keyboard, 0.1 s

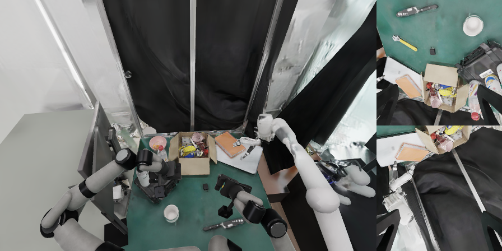R 155 708 351, -8 61 79, -89 -40 22, 89. L -95 721 372, 26 96 6, -97 26 -2, 89. Camera 1280, -2 72 69, 100 2 0

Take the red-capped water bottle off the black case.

L> f8 s5 j2
